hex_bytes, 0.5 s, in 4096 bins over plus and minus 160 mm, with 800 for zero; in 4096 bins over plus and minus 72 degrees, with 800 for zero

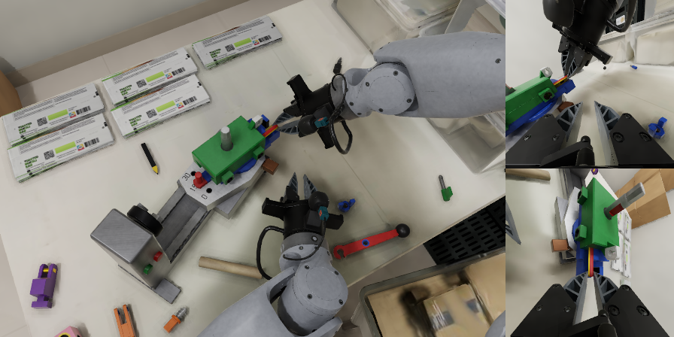R 49 694 450, -69 71 14, -52 -62 58, 7. L 86 724 348, 0 33 94, 95 28 -10, 18. Camera 809, 0 89 46, 100 0 0

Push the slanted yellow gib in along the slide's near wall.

78B8017CB800800800FFF800800800800800800C5E
